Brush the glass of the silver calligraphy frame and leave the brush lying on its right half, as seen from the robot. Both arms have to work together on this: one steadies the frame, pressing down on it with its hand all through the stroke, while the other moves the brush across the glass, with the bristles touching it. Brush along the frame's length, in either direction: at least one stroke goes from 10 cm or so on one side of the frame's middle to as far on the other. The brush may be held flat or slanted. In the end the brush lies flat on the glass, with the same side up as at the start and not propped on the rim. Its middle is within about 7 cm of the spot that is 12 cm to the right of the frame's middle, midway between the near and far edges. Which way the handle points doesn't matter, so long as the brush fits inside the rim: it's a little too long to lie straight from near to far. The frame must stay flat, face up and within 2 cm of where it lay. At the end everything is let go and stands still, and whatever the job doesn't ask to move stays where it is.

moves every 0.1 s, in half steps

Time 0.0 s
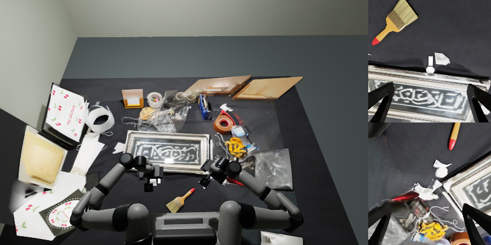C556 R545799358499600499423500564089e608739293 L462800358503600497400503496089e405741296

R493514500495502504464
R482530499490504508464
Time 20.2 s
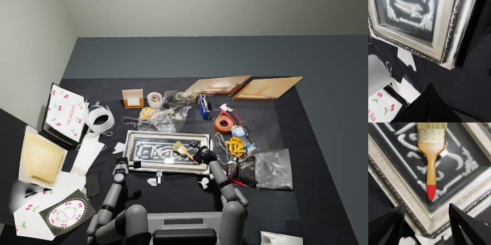C556 R526835407465588531566500575055e566775312 L410836395485584552506553415000e414770283

hold
hold
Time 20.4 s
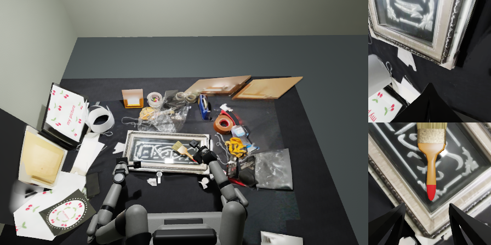C556 R526835407465588531566500575055e566775312 L410836395485584552506553415000e414770283

hold
hold
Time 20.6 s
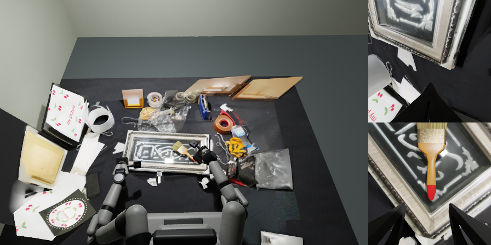C556 R526835407465588531566500575055e566775312 L410836395485584552506553415000e414770283

hold
hold
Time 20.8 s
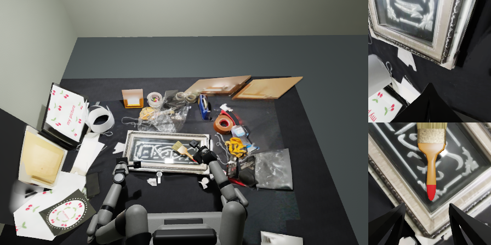C556 R526835407465588531566500575055e566775312 L410836395485584552506553415000e414770283

done
